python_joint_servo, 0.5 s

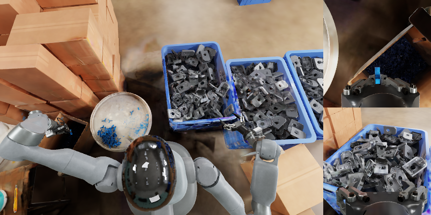R joints -132 50 112 122 53 -34 -52, 302 -454 216, 76 33 -57, 39 -92 0, 97. L joints 88 47 13 -87 40 -38 -21, 286 634 71, -1 -2 -100, -44 90 -1, 10. Camera 50 -33 1153, 34 -1 -94, -5 -100 -1
right.servo_j([-2.306, 0.880, 1.955, 2.126, 0.920, -0.591, -0.909])
right.gripper.move(0.097)
left.servo_j([1.541, 0.816, 0.233, -1.517, 0.704, -0.670, -0.359])
left.gripper.move(0.010)

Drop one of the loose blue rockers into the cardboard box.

left.servo_j([1.782, 0.718, 0.242, -1.196, 0.606, -0.727, -0.499])
left.gripper.move(0.000)
